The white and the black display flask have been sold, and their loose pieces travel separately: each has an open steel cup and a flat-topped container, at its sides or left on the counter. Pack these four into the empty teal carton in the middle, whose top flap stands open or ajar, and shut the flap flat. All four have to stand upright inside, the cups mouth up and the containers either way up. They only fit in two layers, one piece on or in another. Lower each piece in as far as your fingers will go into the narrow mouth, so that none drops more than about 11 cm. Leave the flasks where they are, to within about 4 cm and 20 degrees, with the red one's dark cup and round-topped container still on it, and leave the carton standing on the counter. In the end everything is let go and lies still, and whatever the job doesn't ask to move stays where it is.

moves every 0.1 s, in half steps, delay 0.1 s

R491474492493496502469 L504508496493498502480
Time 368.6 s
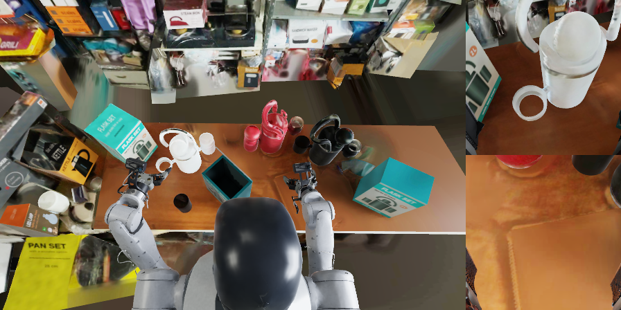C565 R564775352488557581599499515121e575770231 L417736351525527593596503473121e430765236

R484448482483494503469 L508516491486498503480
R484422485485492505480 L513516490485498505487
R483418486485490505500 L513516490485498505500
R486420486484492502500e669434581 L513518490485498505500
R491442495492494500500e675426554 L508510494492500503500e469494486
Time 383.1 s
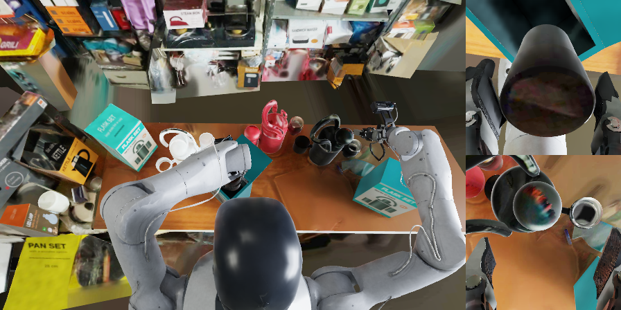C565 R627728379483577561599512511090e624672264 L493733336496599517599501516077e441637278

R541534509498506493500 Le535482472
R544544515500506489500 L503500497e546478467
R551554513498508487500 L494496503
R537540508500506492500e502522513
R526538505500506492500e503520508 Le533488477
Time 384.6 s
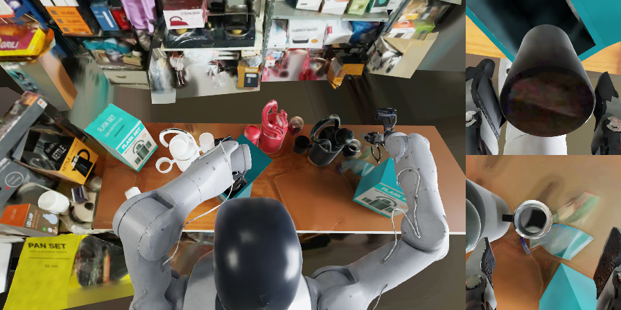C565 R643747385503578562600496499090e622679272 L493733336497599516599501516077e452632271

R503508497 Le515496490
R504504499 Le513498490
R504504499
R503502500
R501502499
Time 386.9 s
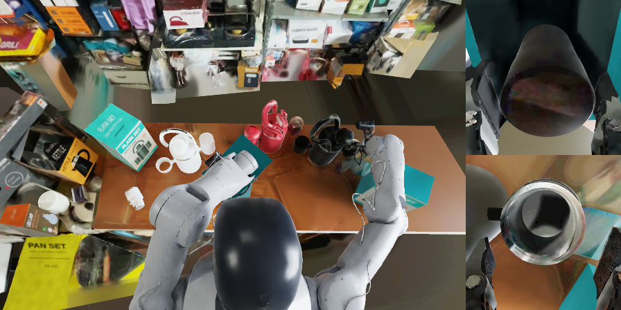C565 R637782386500590543600504493090e610699290 L494758335488598513571499570077e466643280

R499510516506504497500 L500534500e478520534
R497510511506504497500 L497532497e467522540
R500508508504504496500 L504528493
R497506506 L504524493
R500504506503500497500 L501518499
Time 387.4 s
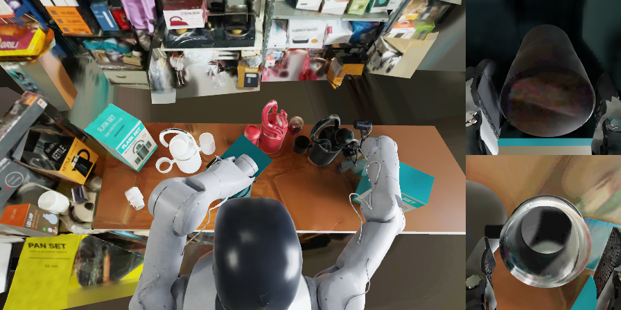C565 R638784389503589546599501490090e609700291 L493764335488598513571499570077e463646285

R499506507 L499516499e476516525
R499506504501502499500 L499516499e471518527
R500504506 L504518493
R496504504501502499500 L504514496
R497502503 L501506499
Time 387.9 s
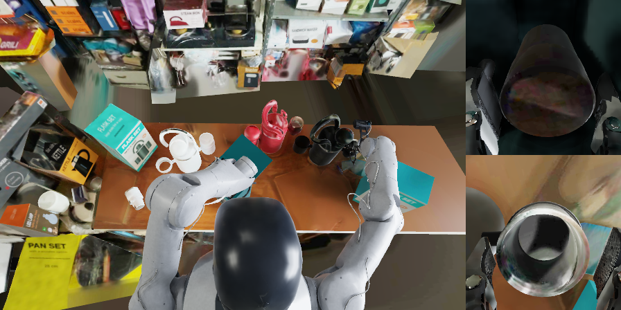C565 R638785390506588548599500489090e609701291 L493768335488598513571500570077e460649289

Le490506507
Le490504507
L501504496
L501504496
hold
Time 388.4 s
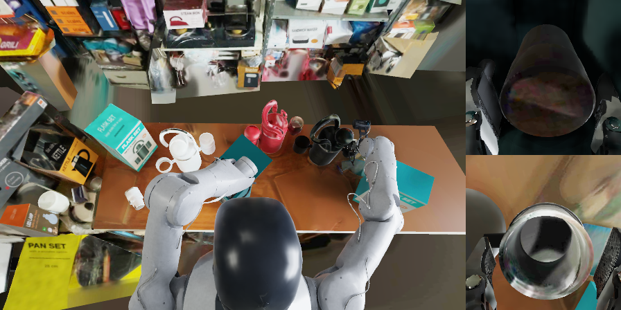C565 R638785390506588548599500489090e609701291 L493768335488598513571500570077e459650290

hold
hold
hold
hold
R499500501500500500460 L500500500500500500514
R499500501500500500460 L500500500500500500506
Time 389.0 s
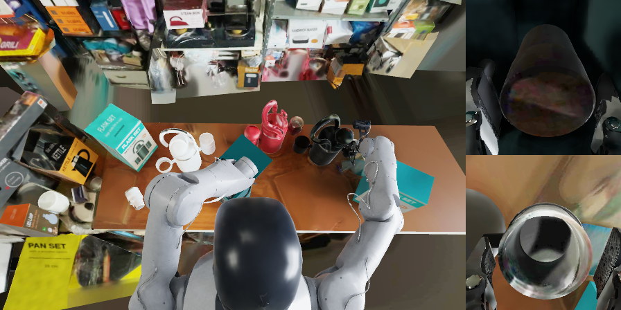C565 R638785390506588548599500489079e609701291 L493768335488598513571500570077e459650290

R499502499500500500460
R501502499500500500460
R500502500500498500460
R500502500500500500460
hold
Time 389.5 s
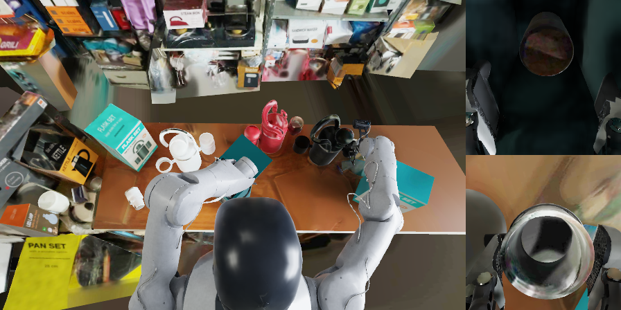C565 R638785390506587548599500489072e609700291 L493768335488598513571500570082e459649289

R500484497500496500490 L500478500
R500468497500492500490 L500456500
R506440494506488506490 L501426504501502499500
R510426493512486511490 L503412503501504499500
R517418488504488513490 L506428506501516499500
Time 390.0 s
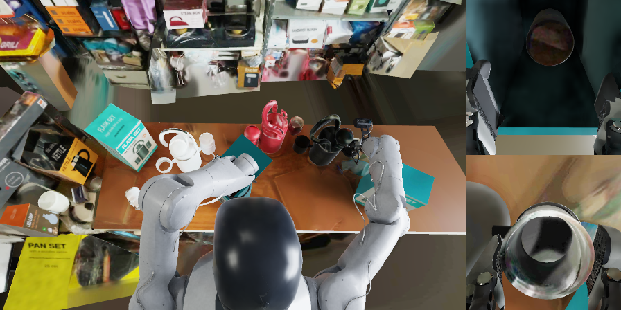C565 R638776389499586550600503497072e611696288 L493756335487598512572501569082e456645286

R520420485496490510490 L504454504501526499500
R514430497497494506490 L503474500500522497500
R513432490499494501490 L504476499500522497500e490484485
R507430481500492500490 L503474500500524500500e498482479
R512424476503492500490 L496472504501524501500
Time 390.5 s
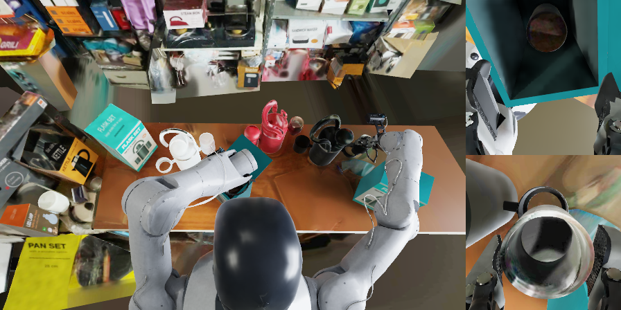C565 R641760383491588546600507505072e615690284 L494748335491598515586500551082e450641283

R512424473504492501490e533474457 L485478527504510501500
R511424471501492501490e529480458 L478484549510498501500e517492488
R507422476504492504490 L473488560511494503500e534492485
R501426476504492501490 L466490567514488505500
R497428472504492501490 L467496571516482504500
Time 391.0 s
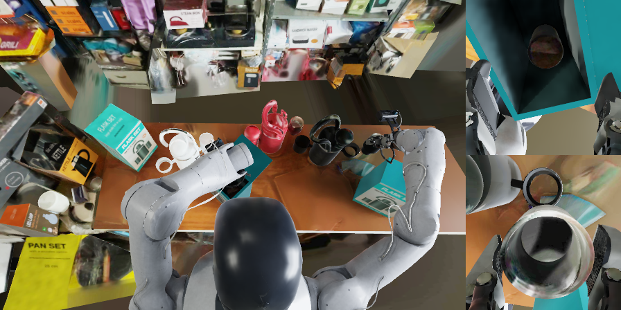C565 R643744375488589545599507512072e621684275 L489744346489597523586498551082e453640281

R492428470503490503490 L467502569514478505500
R497450483503494503490 L478502543507486504500e535508501
R480460486503494503490 L480504544507490504500e535512504
R459460477503490503490 L474504561513488507500
R449452473503490503490 L470508574514486508500
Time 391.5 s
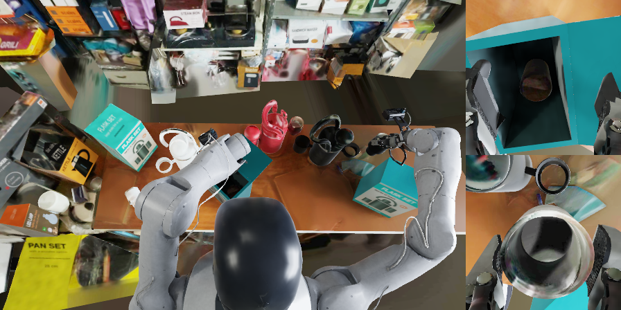C565 R639733369483588544598509519072e625680268 L482744360481593530579496561082e459643284

R467466482503494503490 L483508544507490504500
R460480489503494503490 L483512544507494504500
R445488486501494504490 L480514558510496507500
R428486483500490506490 L477520570513494510500
R455488490501494504490 L485514544509496505500
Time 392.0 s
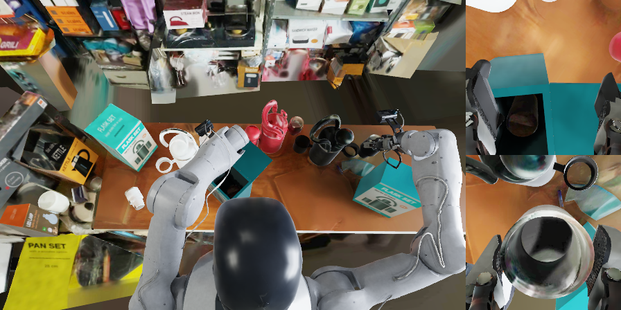C565 R625728364478588543596512525072e628679260 L477748375474589538575494566082e462652290

R453492494503496503490 L488520541507500507500
R440494493503494503490 L486524558510502510500
R425494489501492504490 L484532568513504510500
R453492494501496504490e505512491 L490520543509502505500e495538526
R455488492504492499490e505510491 L491522541506504506500e493540524
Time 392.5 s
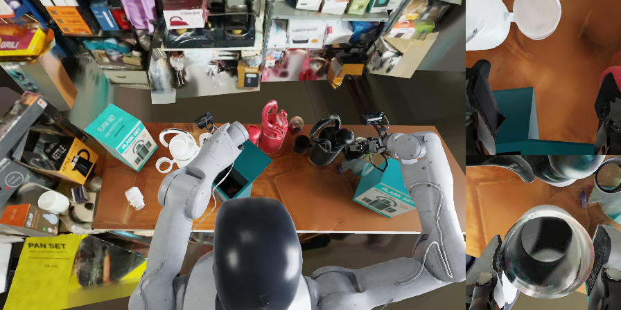C565 R613728362474587542595514528072e629680257 L474753387468584544576495564082e464662296

R443486490504492496490 L494526555509506505500
R433484489504490496490 L490532557509506508500
R453484494504492496490 L492524540507504507500
R465482494504492493490 L496512518
R469480495505494491490 L499502507
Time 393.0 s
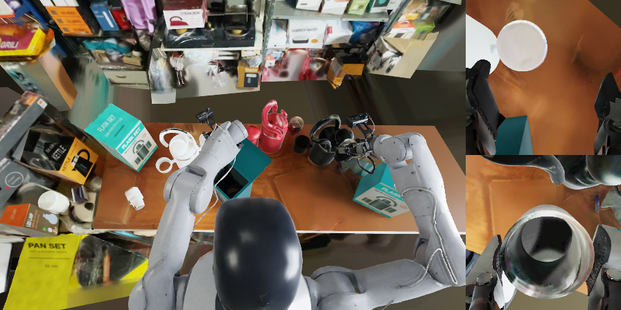C565 R602726359476587542594509534072e630680256 L472758397466580550579495561082e464671300

R467478496505494491490 L501498504
R474482498504494493490
R479484499503494494490
R483486498504496496490
R484488499504496496490
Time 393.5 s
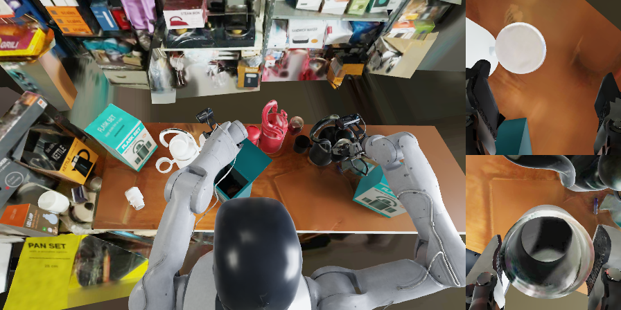C565 R596723358479588543592503538072e629678256 L472758397466579551579495561082e465672301

R484488499504496496490
R486488500504498496490
R486486500503496497490
R493490502
R496492501
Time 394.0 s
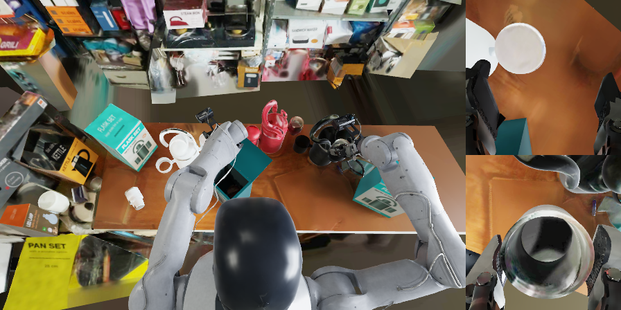C565 R594722357481588544592500540072e629678256 L473758397466579551579495561082e465672301

R499494501
R499494501
R499494501
R499494501
R499494501
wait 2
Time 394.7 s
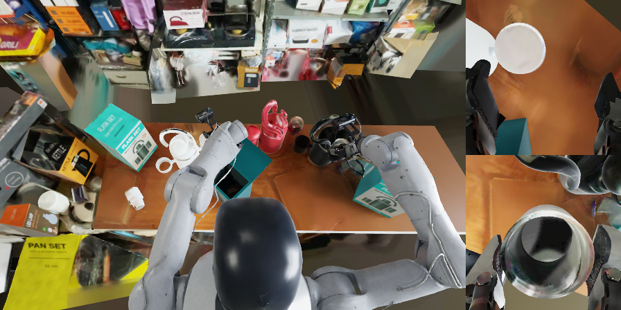C565 R594721357480588544591500540072e629677256 L473758397466579551579495561082e464673301

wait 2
L492520500496500499509
L483538500494502497509
L470558499490502496506
L466566498489502495500
L472552501493500496500
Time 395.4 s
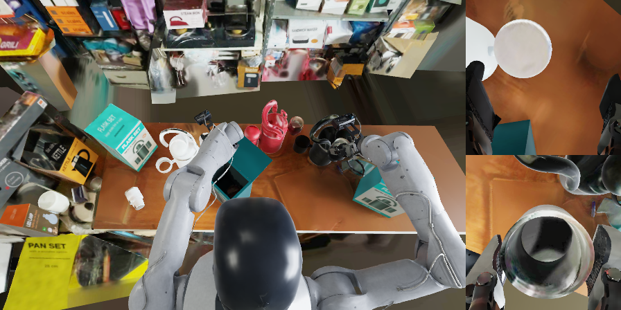C565 R593721358480587544591500541072e629677256 L468769397470584546580496560091e462678303

L476550493494498503500
L480552492496498504500
L484546490496498504500e489534509
L483534500500498506500e490534507
L485528507501498504500
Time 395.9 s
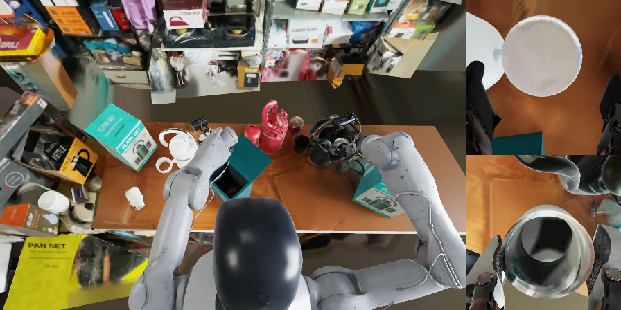C565 R593721358480587544591500541072e629677256 L464778397467583544580499561091e460685305

L485530505
L489516503
L490508507
L490504513
L488506513
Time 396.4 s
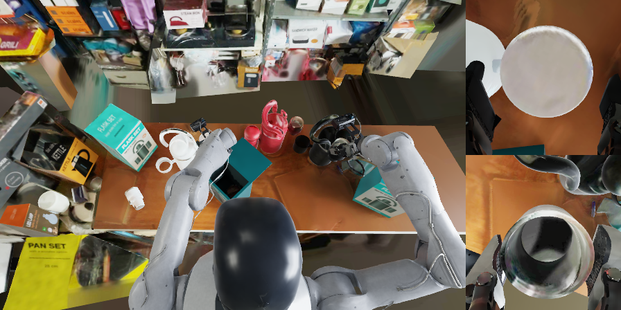C565 R593721358480587544591500541072e629677256 L462782399466583544579500561091e459691306

L487508510
L487506510
L487506510
L489504509
L493504504
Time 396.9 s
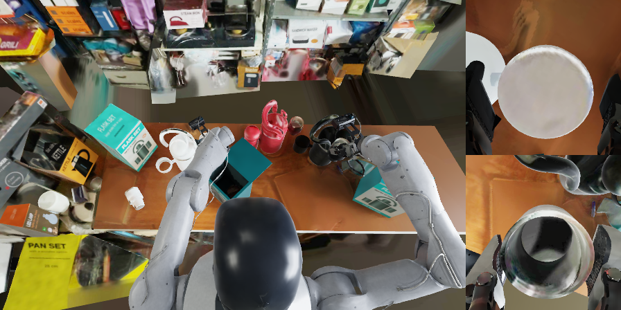C565 R593721358480587544591500541072e629677256 L460784401466583544579500561091e459695306

L496500501
hold
hold
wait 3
L500500500500502500460
L500500500500502500460
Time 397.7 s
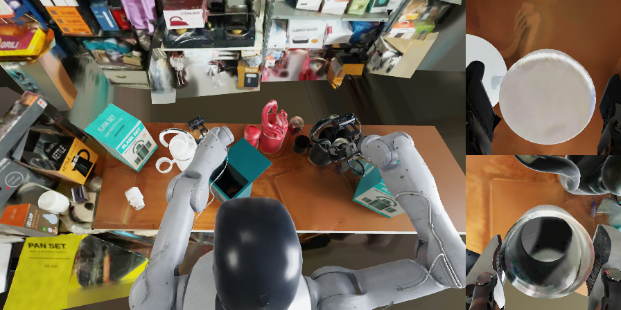C565 R593721358480587544591500541072e629677256 L459784401466583544580501561078e459696306

L499500501501500499460
L499500501501500499460
L500500500500500500460
L500500500500500500460
L500486500
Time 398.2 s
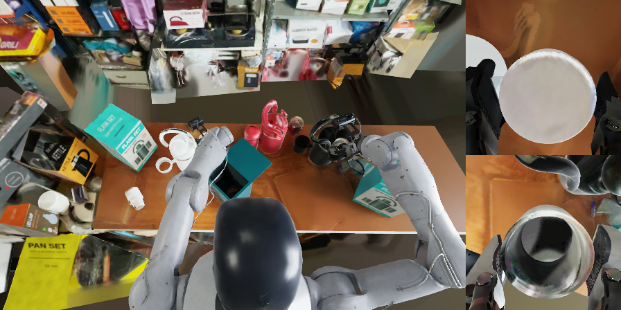C565 R593721358480587544591500541072e629677256 L459784401466583544579500561076e459694306

L501474499
L500454503
L500444503
L500440503
L500440500
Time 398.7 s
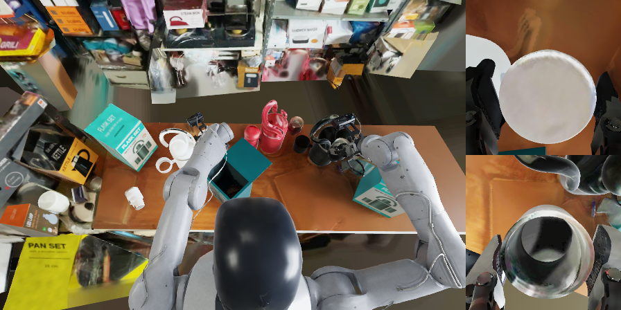C565 R593721358480587544591500541072e629677256 L459773401466583544580500560076e459685305

L501438499
L504434499
L525418494497506503490
L545402488494512506490
L556392488495514509490
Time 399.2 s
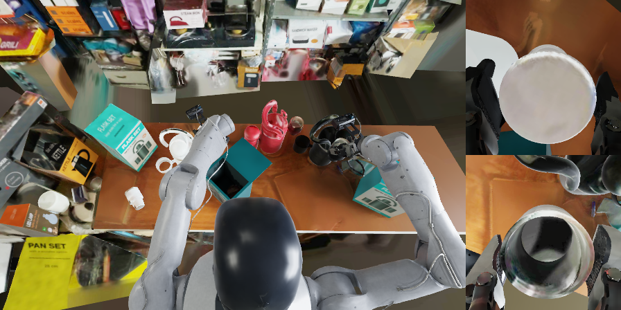C565 R593721358480587544591500541072e629677256 L465754399466584543583505556076e461673302

L552392486495514509490e524452475
L549396472493514504490e515442470
L551400458489516500490
L538412434482518499490
L527424417479518496490
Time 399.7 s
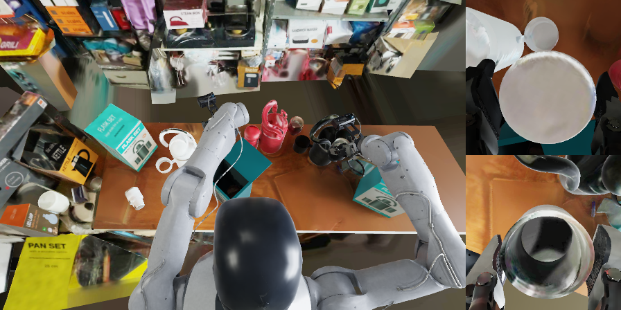C565 R593721358480587544591500541072e629677256 L476733389470588537589512544076e464660294

L511448419480514495490
L504466426481510493490e470442465
L500478425481510493490e464452471
L505486452489506495490
L506494453497504497490
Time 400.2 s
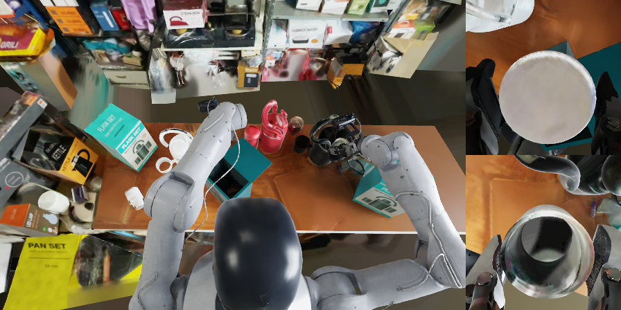C565 R593721358480587544591500541072e629677256 L477724371477594526593514533076e460644284

L509504439501506496490
L511502422503508494490
L507500449503504497490
L510508457511502497490
L512516459518500498490
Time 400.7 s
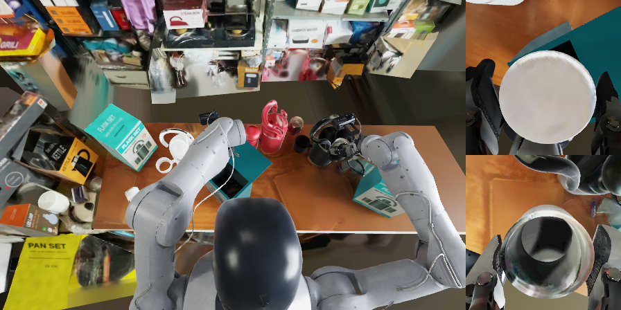C565 R593721358480587544591500541072e629677256 L479726359481593532595509531076e456636275

L513520452516500498490e508472452
L511514463514500500490e517478456
L500506480510500501490
L504508484508500500490
L507510484511500500490
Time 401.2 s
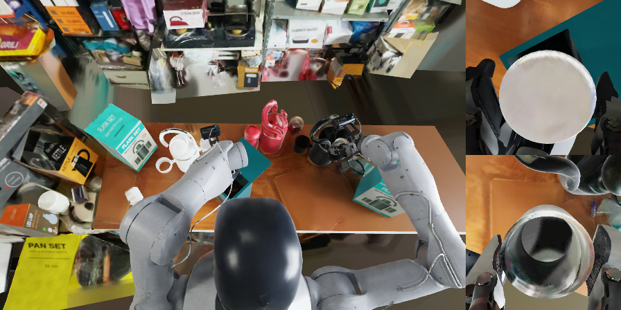C565 R593721358480587544591500541072e629677256 L481730351482588543594504533076e457632268

L508512483511500500490
L505510486508500500490
L504508487508498500490
L505508489508498500490
L507508487508500500490
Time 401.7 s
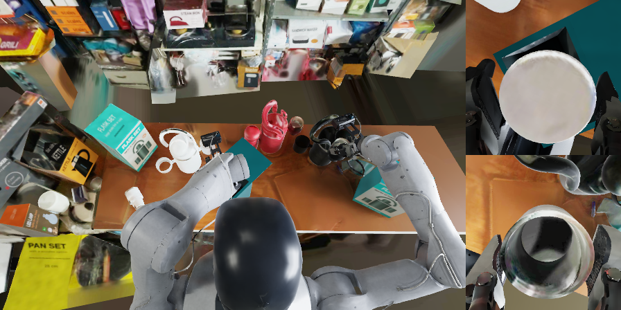C565 R593721358480587544591500541072e629677256 L482732349481585550594501534076e458631265

L504506490507500501490
L503504494
Le493500504
Le490500504
hold
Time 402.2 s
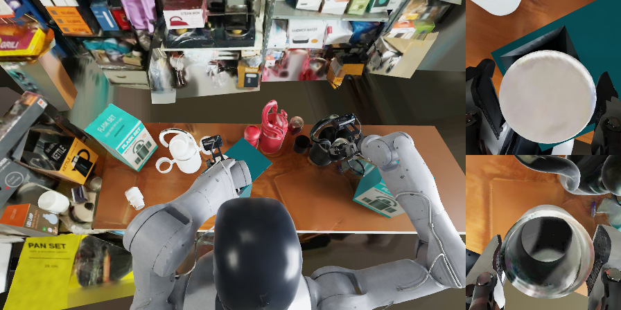C565 R593721358480587544591500541072e629677256 L482733348481583552594500534076e459631264

hold
hold
L492506509500496500490
L481514517500494500490
L480534515497482497490
L489552506494472494490
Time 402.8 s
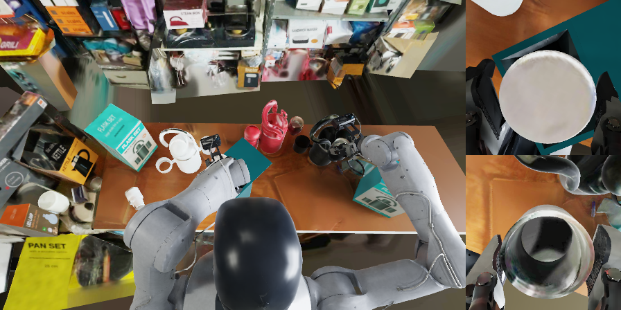C565 R593721358480587544591500541072e629677256 L480736350479584550592499540076e460633268

L493556502494468497490e515532551
L493550502494466497490e511534549
L500550500494466494490
L497548503496468496490
L492558503500478503490e511540546
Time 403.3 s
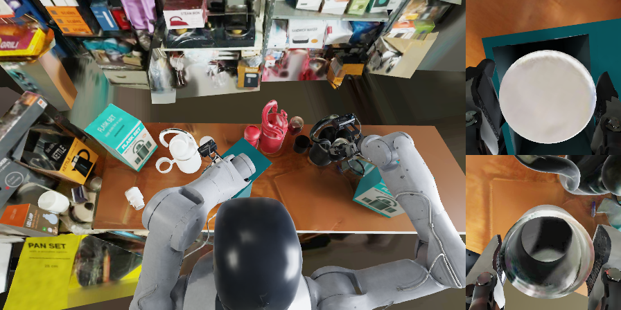C565 R593721358480587544591500541072e629677256 L480748350469587538576498565076e465640277

L492562503503486506490e498544551
L500562494500492503490
L501548499500496503490
L499538501501498504490e485532536
L496530501e470530540
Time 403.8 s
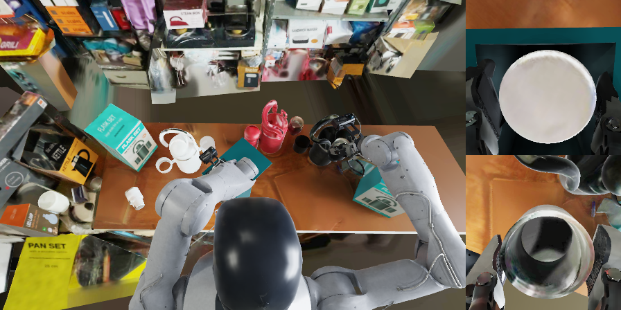C565 R593721358480587544591500541072e629677256 L478761351462584539571499571076e466649286

L501528496499500501490
L501522499
L501518501e479522524
L499516501503498503490e469524529
L500518497
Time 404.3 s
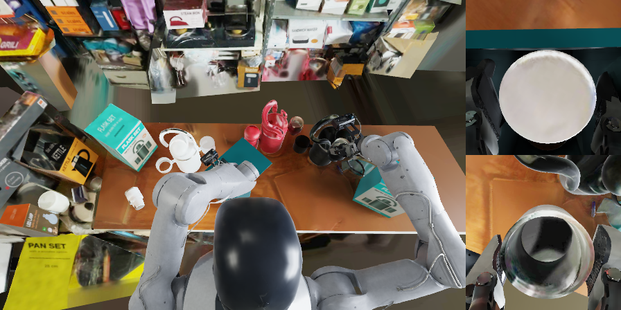C565 R593721358480587544591500541072e629677256 L478765351460583540571500571076e463654292

L503518497
L499510501
L499504501e482512513
Le483510512
hold
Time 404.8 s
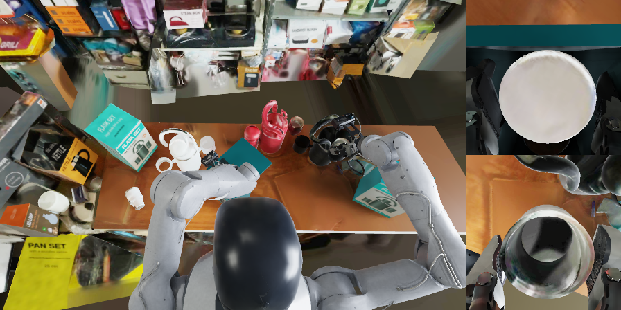C565 R593721358480587544591500541072e629677256 L478768350461583539570500571076e460657295

hold
hold
hold
L499500501501500501514
L499500501501500501506
hold
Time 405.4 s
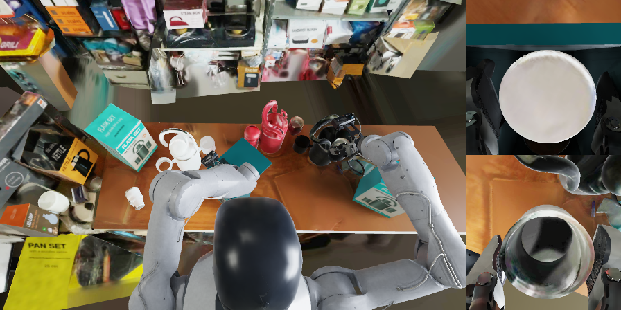C565 R593721358480587544591500541072e629677256 L478768350460583540570500571084e459657295

hold
hold
hold
hold
R473500499500496503490 L501480499497500497500
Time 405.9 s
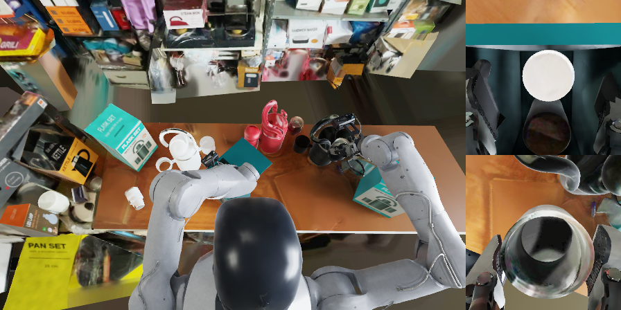C565 R593721358480587544591500541072e629677257 L478768350460583539570500571082e457655294

R446500498500492506490 L501458499493500493500
R428500497500490506490 L501440501493502490500
R425502494500490503490 L501436501496502490500
R425504494500490503490 L504436499496502490500
R423506493499492501490 L506440500496510493500
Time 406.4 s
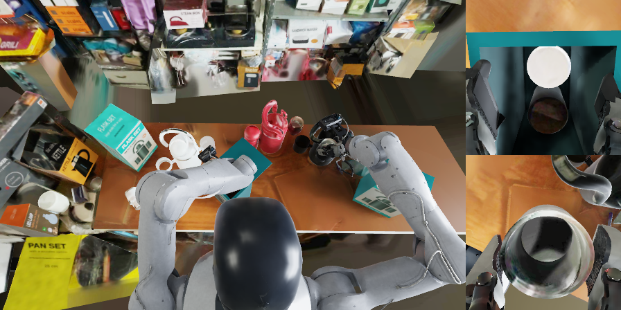C565 R576721357473586543588504547072e626675260 L479754350467588535572499569082e450649291

R425508492500494500490 L504444501497518494500
R425508492500492500490e488496527 L501448499499520496500
R425510492499492499490e485498530 L473464493504510501500e481462465
R425512492 L447480488511500505500e501458456
R423512490500494500490 L429488487514496511500
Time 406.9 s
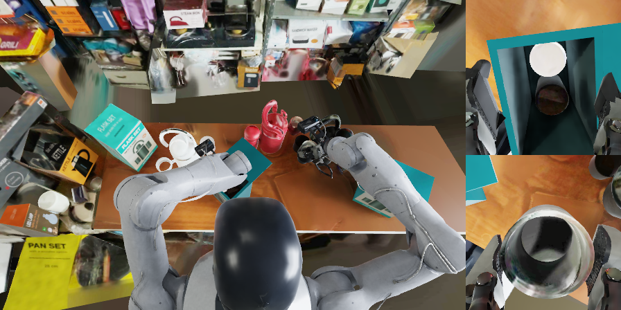C565 R560723355472587542586504550072e623672266 L475746349471587540578497562082e444643286

R425510489500494500490 L426498485513492512500
R426510490499494499490 L425506483513488510500
R425510492499494499490 L423510482513486510500
R453508494e484502526 L450504488507492507500e511490486
R453508494501496499490e484506526 L453510488504496507500e505494491
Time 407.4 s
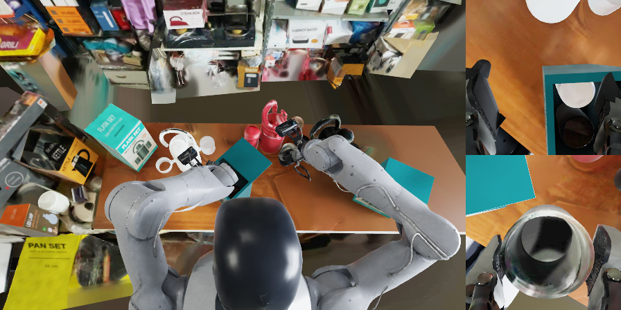C565 R543724353470587540584504554072e617669273 L459747345461580546573496568082e443638281

R442508494500496500490 L439516489507498507500
R425510489499494499490 L425524480506496508500
R452508492 L453516485503496506500
R453508494501496499490 L456520485501500504500
R441508496500496500490 L445528486501504504500
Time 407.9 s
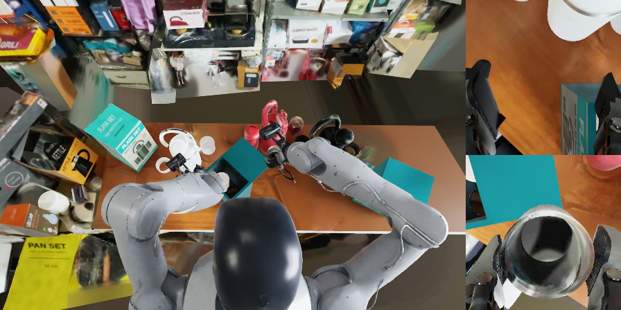C565 R529726352470587540583503556072e610668280 L445751343457575551573495568082e441638281

R426510490500494500490 L429536479500502506500
R455506495e477508527 L456522485
R453506494499496499490e475512529 L456524485500502503500
R441508496 L446528487501506501500
R425510492500494500490 L429538476499502504500
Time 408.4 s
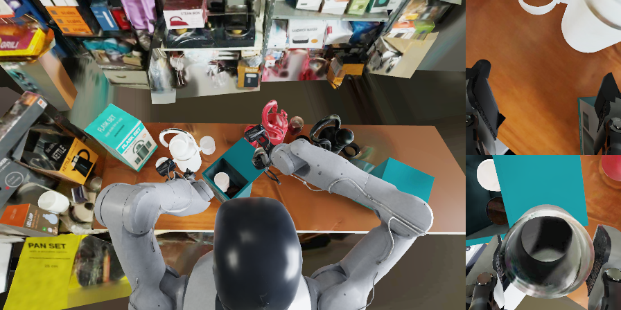C565 R516727351469587538581503558072e603668286 L433757341457573554575496566082e436640283

R453506494 L454524484
R453508494 L454524484500502503500e473514510
R442508497500498500490 L446528487503506503500e466518512
R426510490499494499490 L430540475499502504500
R453506494 L456526483
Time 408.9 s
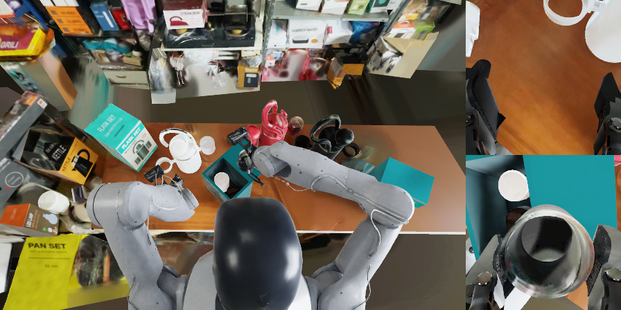C565 R501729349468587537579503561072e592668293 L419765337457571556577497563082e429645286

R453512497501494499490e467516523 L456524483499502501500
R442516500501492499490e457522528 L446528484501506501500
R428522494501490499490 L427536475500502506500
R453514497501494499490 L453524483
R456518499501492499490 L456524485500502503500
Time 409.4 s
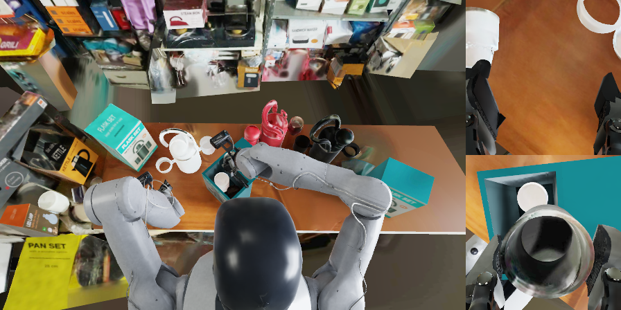C565 R489732348467587536576501565072e583670298 L408771334457569557579499561082e425650289

R446524504503488497490 L447528488503504503500
R434532503504484496490 L429538476499502504500
R458524501503490497490 L454524484
R486510500e487514507 L453522485500502503500
R500502503 L446528487503504503500
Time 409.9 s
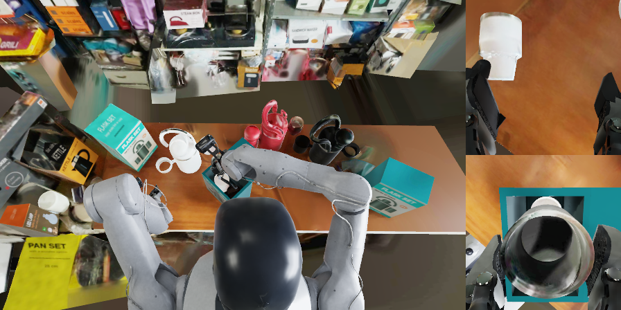C565 R479737349466587535570498572072e574672301 L398777332459568561582498557082e420656292

L433534477501502504500
L454524484
L463520487500502503500
L467518491
L464518488e476520499
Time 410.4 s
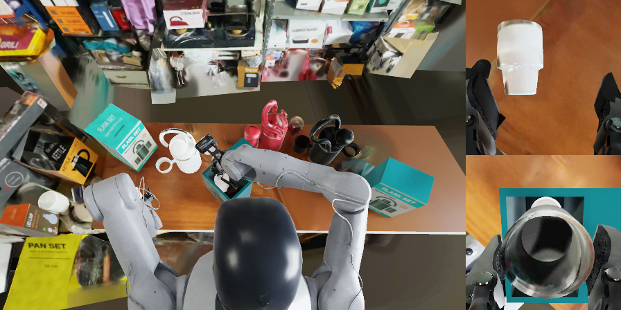C565 R479737349466587535570499571072e574673301 L386783329459566563583499555082e416662294

L472512492500502503500e477516498
L476510493
L480510492
L483508495
L486506495
